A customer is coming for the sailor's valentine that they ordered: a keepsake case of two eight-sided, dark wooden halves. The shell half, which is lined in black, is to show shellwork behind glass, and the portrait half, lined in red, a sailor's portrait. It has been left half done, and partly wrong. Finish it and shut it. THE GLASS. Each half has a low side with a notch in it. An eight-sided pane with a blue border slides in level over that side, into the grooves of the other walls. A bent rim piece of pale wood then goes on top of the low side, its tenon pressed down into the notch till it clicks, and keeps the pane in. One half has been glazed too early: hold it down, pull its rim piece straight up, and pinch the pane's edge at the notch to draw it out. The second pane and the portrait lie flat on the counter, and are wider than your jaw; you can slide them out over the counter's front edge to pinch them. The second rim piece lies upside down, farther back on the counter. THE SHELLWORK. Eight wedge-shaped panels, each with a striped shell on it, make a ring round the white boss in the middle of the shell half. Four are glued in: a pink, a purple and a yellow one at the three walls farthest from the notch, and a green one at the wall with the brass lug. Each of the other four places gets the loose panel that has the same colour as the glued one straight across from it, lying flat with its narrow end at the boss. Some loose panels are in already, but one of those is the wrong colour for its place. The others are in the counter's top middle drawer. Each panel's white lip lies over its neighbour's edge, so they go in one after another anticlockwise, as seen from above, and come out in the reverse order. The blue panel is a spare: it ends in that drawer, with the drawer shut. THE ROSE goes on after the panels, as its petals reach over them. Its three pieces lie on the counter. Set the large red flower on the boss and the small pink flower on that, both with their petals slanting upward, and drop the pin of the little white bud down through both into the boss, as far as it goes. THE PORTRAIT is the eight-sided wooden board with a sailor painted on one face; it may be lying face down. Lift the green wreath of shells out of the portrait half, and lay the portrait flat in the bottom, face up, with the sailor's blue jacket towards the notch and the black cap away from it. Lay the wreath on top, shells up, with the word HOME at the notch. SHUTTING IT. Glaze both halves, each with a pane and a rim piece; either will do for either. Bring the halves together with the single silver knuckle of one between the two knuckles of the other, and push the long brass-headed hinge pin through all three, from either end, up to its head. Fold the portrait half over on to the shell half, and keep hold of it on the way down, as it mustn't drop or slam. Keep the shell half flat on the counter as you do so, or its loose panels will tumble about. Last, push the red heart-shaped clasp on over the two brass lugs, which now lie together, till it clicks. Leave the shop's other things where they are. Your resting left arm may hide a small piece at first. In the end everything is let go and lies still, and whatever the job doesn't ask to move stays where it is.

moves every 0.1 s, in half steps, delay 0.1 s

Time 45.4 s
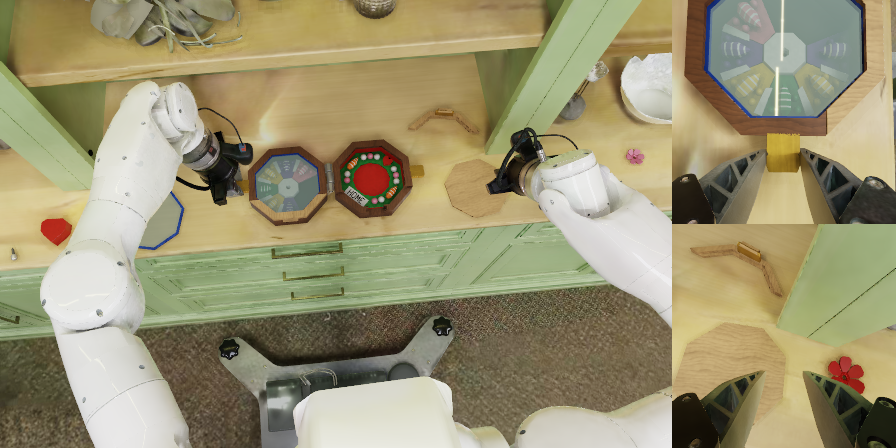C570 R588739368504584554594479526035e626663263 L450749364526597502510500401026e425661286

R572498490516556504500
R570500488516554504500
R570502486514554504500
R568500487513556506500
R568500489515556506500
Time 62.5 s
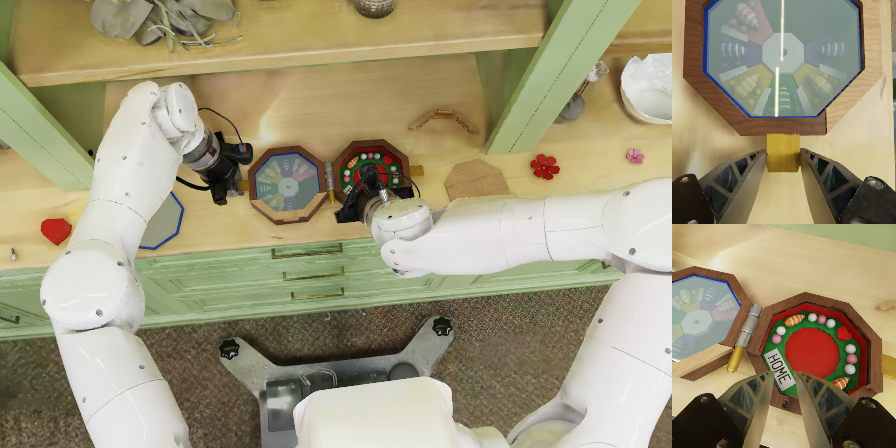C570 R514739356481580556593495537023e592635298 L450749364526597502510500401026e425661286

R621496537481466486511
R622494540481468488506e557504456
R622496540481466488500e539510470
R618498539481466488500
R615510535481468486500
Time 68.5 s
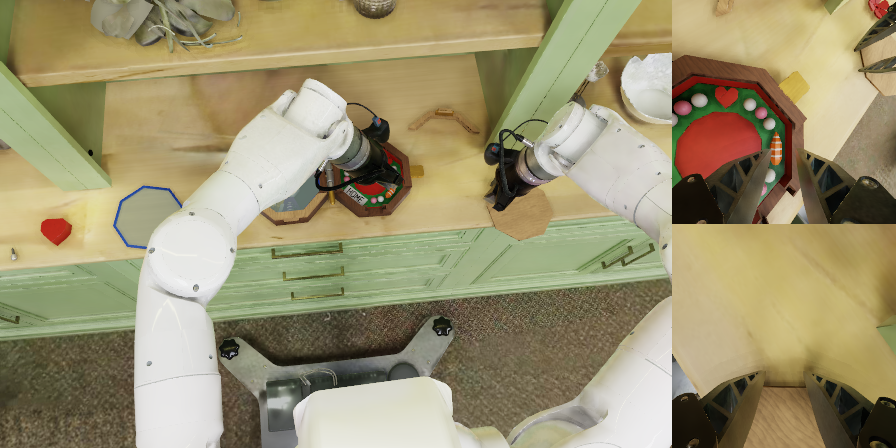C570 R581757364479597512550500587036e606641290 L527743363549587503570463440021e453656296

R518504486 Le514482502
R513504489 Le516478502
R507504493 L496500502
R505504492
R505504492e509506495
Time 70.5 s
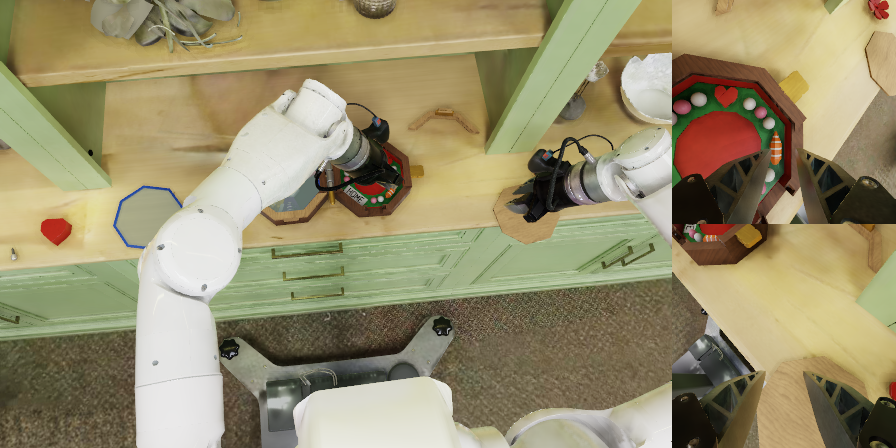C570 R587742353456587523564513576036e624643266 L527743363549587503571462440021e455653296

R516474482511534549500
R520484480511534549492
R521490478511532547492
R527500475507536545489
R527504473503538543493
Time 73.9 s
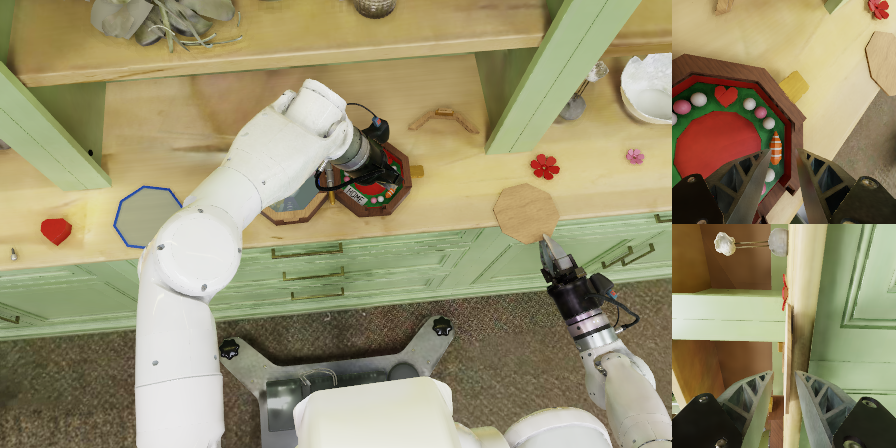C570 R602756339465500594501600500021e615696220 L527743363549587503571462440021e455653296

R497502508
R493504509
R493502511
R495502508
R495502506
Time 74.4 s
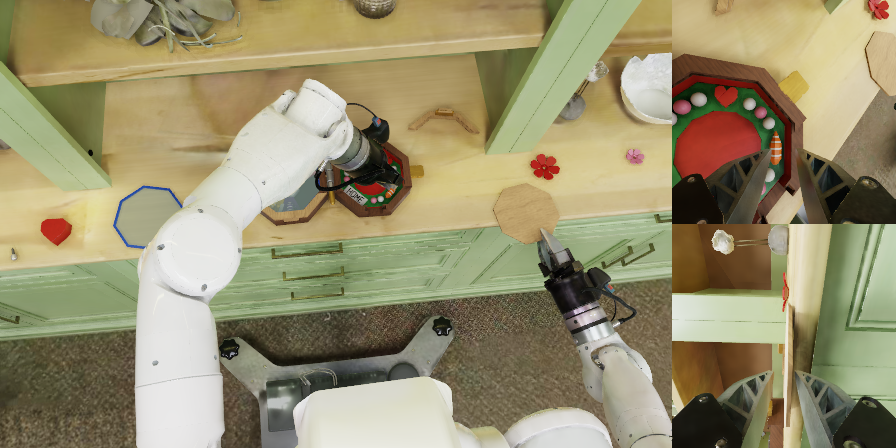C570 R601756342465500594501600500021e614697222 L527743363549587503571462440021e455653296

R493504505
R496504504500498502479
R498502500500498502479
R500502498500500500492
R498500500
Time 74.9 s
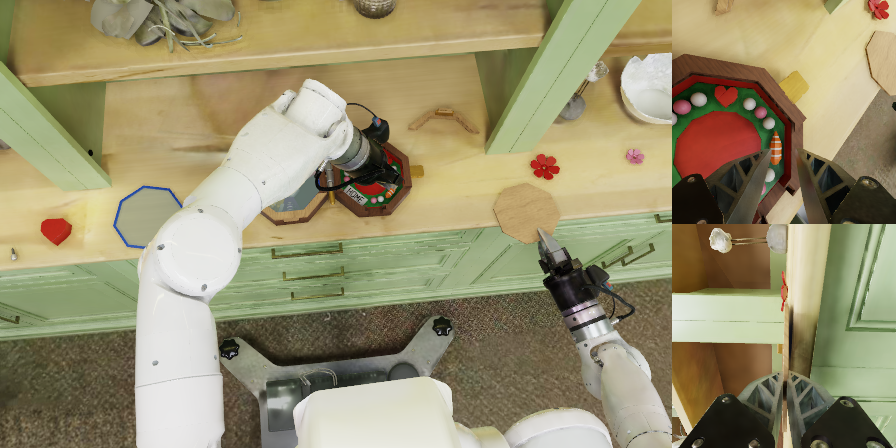C570 R601756343465500594500600500003e614697222 L527743363549587503571462440021e455653296

hold
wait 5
R500478500498500498498
R500456500496500496498
R502428500492504477498
R500416498484508462498
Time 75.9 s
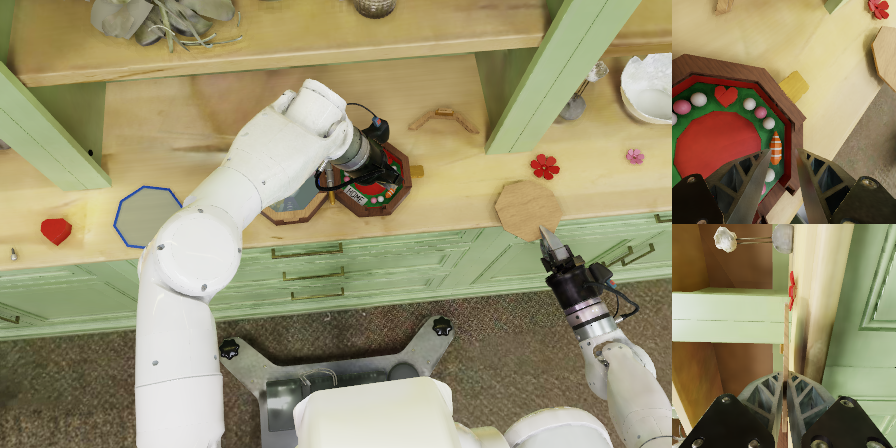C570 R601751343466505594505600497003e617691219 L527743363549587503571462440021e455653296

R489416495484498448498
R481428494485490436498
R484442496486484428498
R482446498488480424498
R490452501492478423498
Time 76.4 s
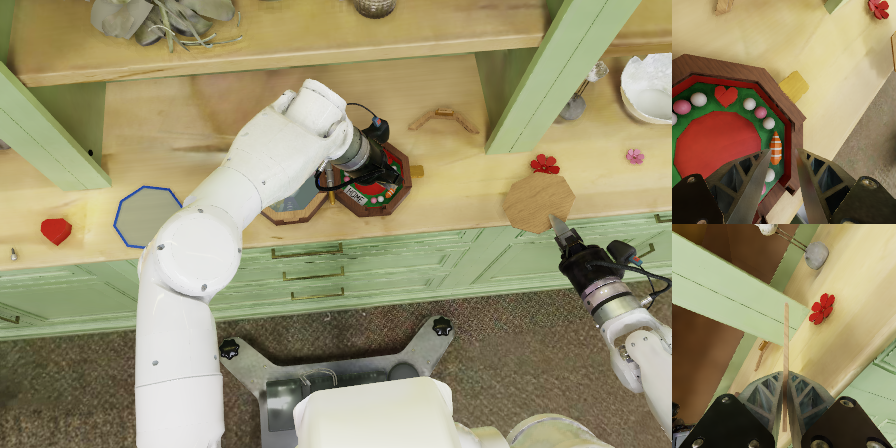C570 R600736343474535590557581485003e626664211 L527743363549587503571462440021e455653296

R490454501496476425498
R492468501500474426498
R492474501504472426498
R492486501506468428498e510460521
R494492501510466431498e509460527
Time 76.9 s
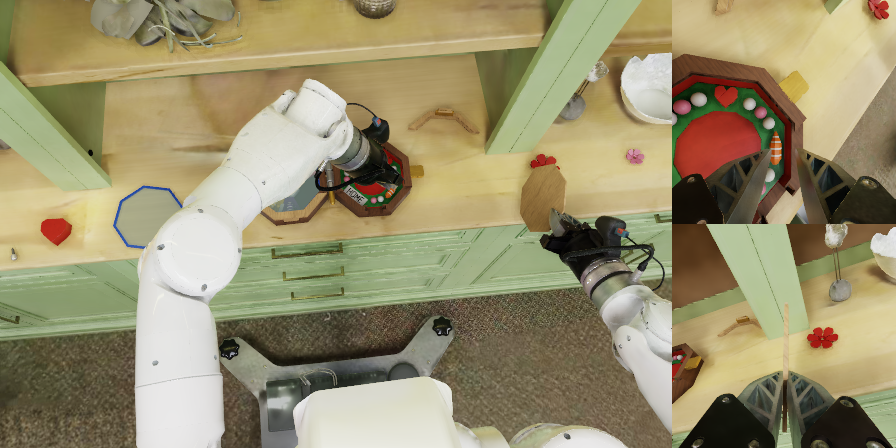C570 R599728342485551585597524503003e627653210 L527743363549587503571462440021e455653296

R496500500510466431498
R496502500510466431498
R496508500514466431498
R496512500518468432498
R494526497522470432498
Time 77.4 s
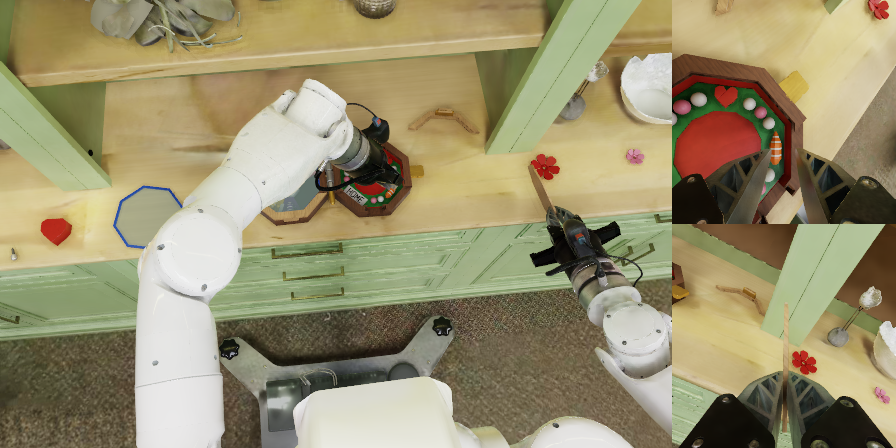C570 R599727343492548587585458531003e629647217 L527743363549587503571462440021e455653296

R494534495523472434498e514494572
R499546492527476435498e514508592
R499554492531476435498
R497564490531476437498
R501564492533478437498
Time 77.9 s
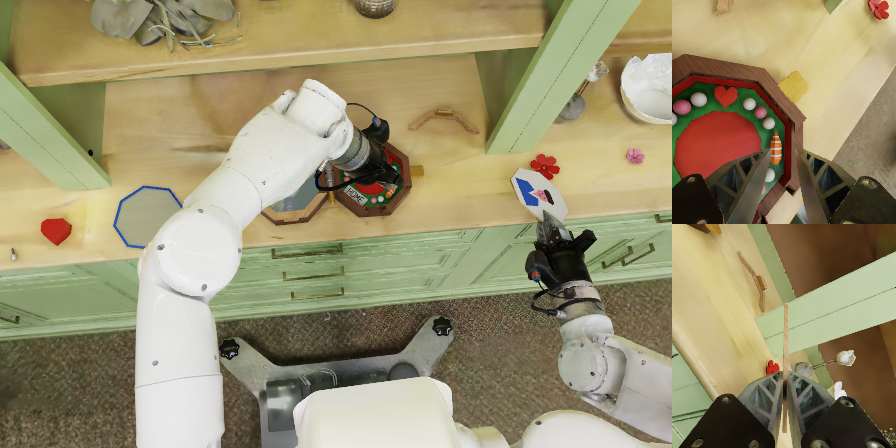C570 R598734344494525597536410525003e631650237 L527743363549587503571462440021e455653296

R499566494532486451498
R496568496530492463498
R494552495521494476498
R494538495512496485498e478556522
R502516498505500492498e492528499
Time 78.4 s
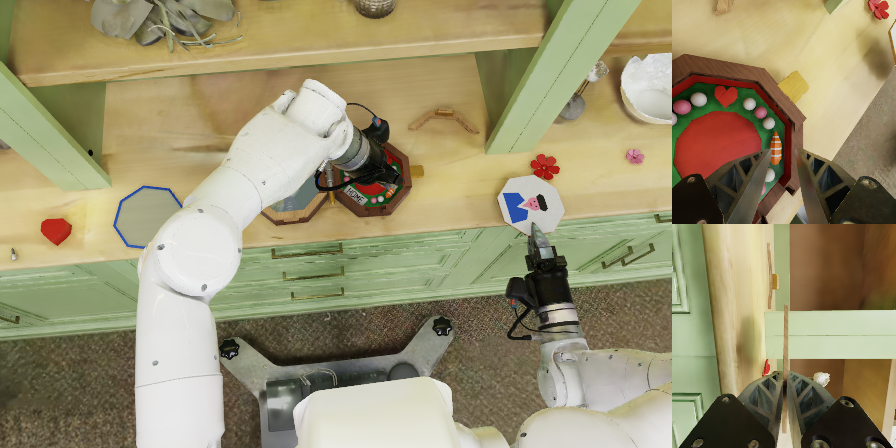C570 R598746343490502599502400502003e625668262 L527743363549587503571462440021e455653296

R500504500
hold
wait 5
R492506503502478500498
R484514502502458500498
R494522499498454496498
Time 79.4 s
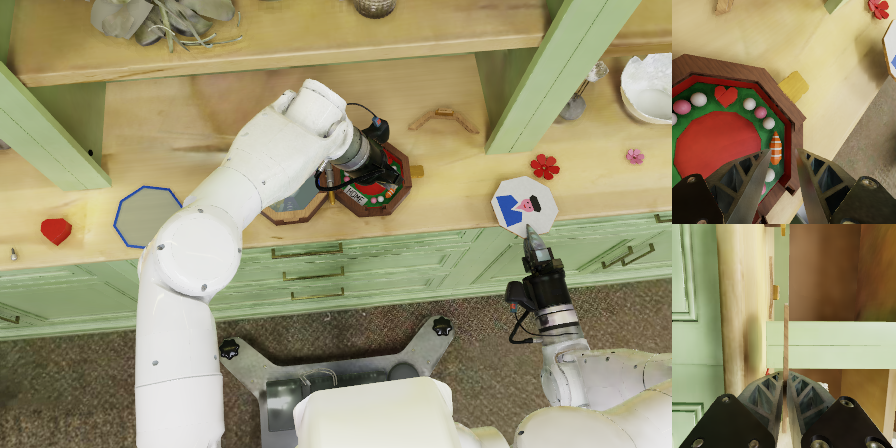C570 R596748343479499598501400500003e624672262 L527743363549587503571462440021e455653296

R490522501498452496498e496514500
R489520505500452498498e489526505
R491522507500454498498
R489522507500456496498
R489522507500458496498
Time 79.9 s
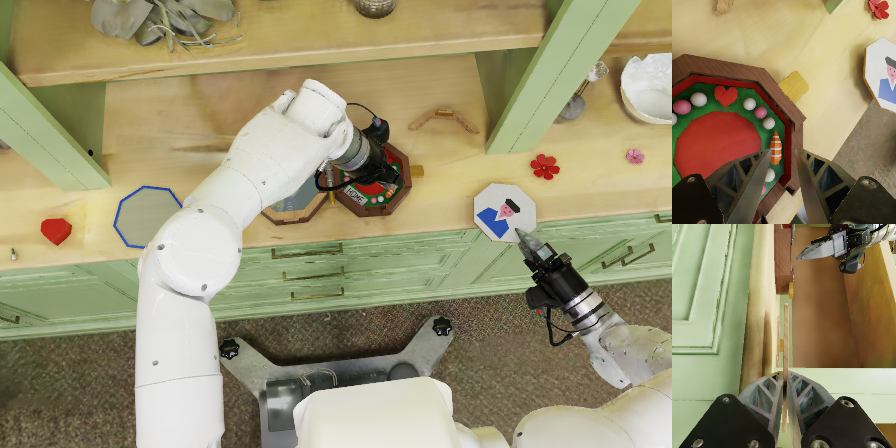C570 R591752343439499580501400500003e621677264 L527743363549587503571462440021e455653296

R494524503498474496498
R509520507500494498498
R502514498
R506504501
R504502498
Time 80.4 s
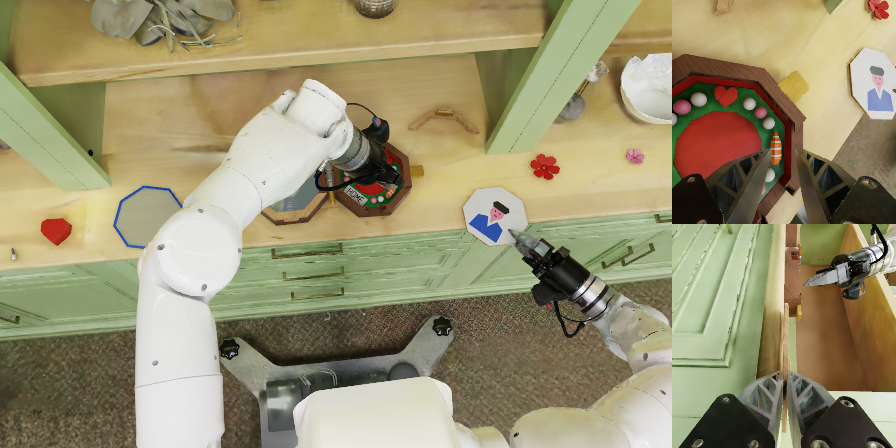C570 R589756344427500569500400500003e616687265 L527743363549587503571462440021e455653296

R502502496
R502502496
hold
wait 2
R500500500500500500517
R500500500500500500517
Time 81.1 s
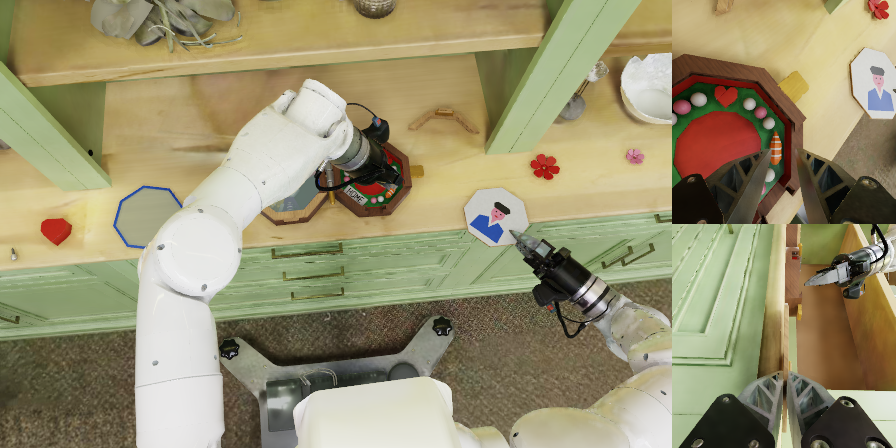C570 R590756344427500569500400500005e616687264 L527743363549587503571462440021e455653296

R500502500500500500512
hold
hold
hold
hold
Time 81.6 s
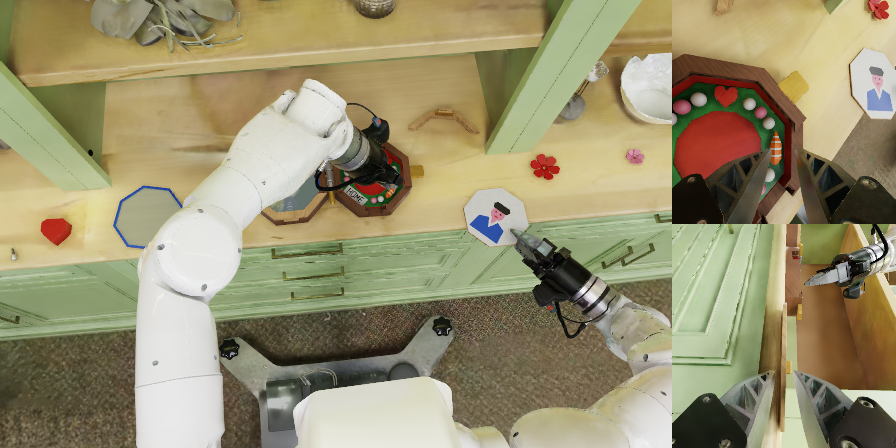C570 R590756344427500569500400500019e617686263 L527743363549587503571462440021e455653296

R516498484500502500500
R534494465500504500500
R529476471500524500500
R507458487500544500500
R481440490500552504500
R469436489499554506500
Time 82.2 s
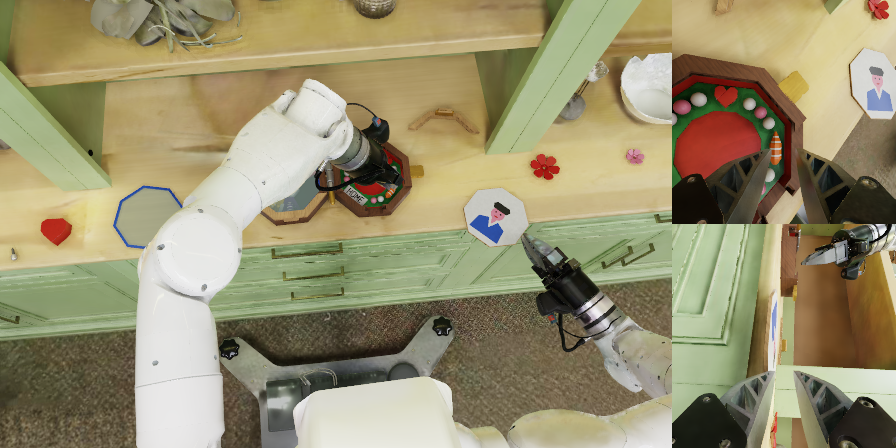C570 R595751340444501583498400499019e625677255 L527743363549587503571462440021e455653296

R467440490500556504500
R467446490498556504500
R467458490497556506500
R467466492500556504500
R463484492500554504500e476582495
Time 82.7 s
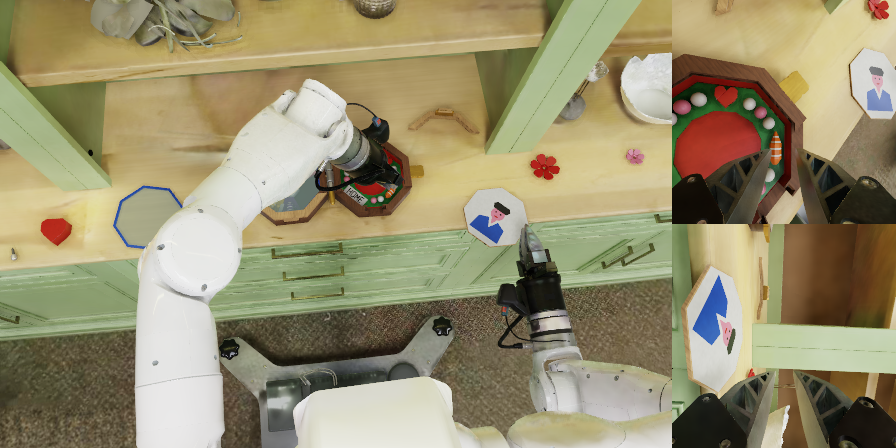C570 R591738339495500600498400500019e628669250 L527743363549587503571462440021e455653296

R464492494502554504500e461614474
R457506489500536504500
R441512487500516504500
R449552488500502502500
R461586490500492502500
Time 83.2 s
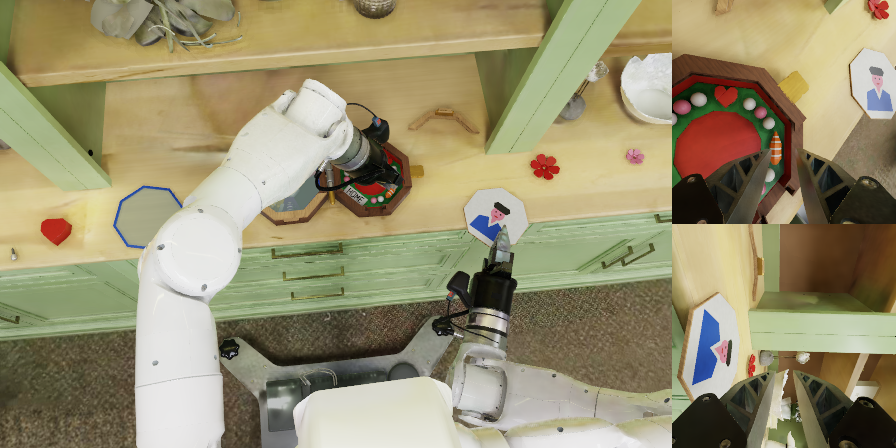C570 R579738337525499597500400499019e619691246 L527743363549587503571462440021e455653296

R473592491496490500500e464546478
R474574495498492498500e467542472
R491552493
R494534495498498500500
R496514500
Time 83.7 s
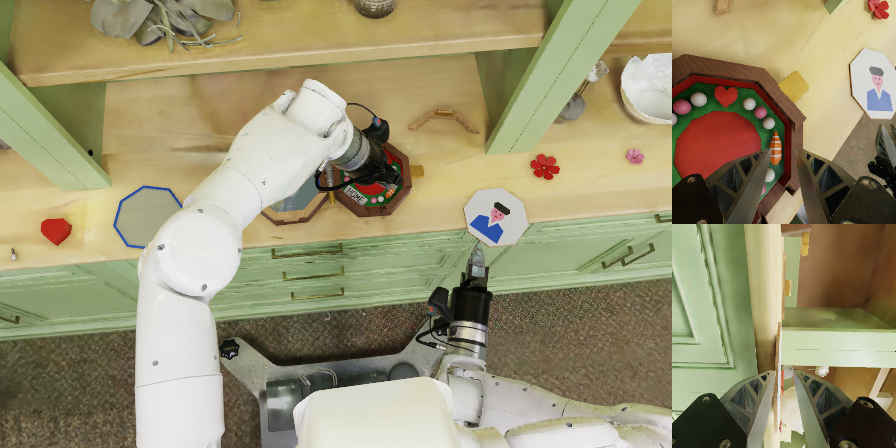C570 R572755335519500598500400500019e611702242 L527743363549587503571462440021e455653296

R500506500e497504488
Re497504488
R504504498
hold
hold
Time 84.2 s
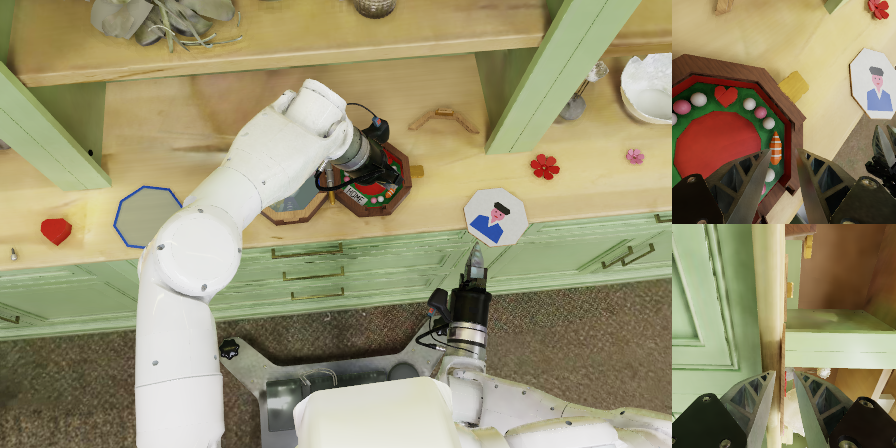C570 R572756335518500598500400500019e611703241 L527743363549587503571462440021e455653296

R501502510
R502500520500502500500
R502498522
R500498514e491508487
R503498512e494508481
R509502509
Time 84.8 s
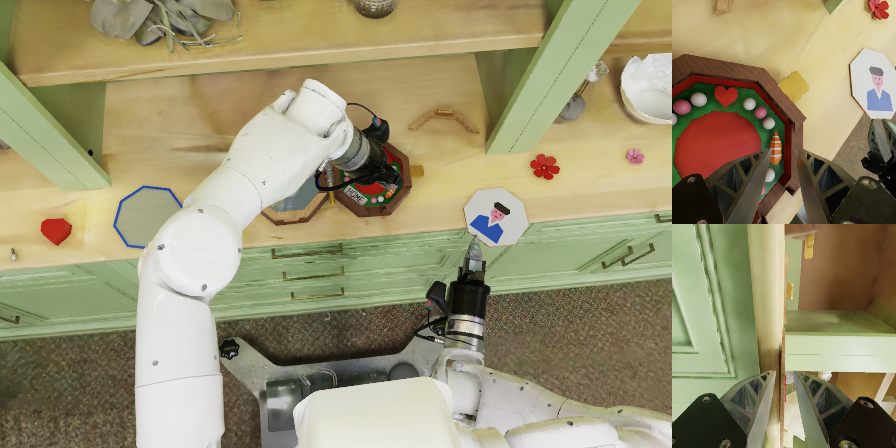C570 R571756339518500598500400500019e610704241 L527743363549587503571462440021e455653296

R507500513
R503500510
R501496510
R501498510
R501498508500500498481e495504491
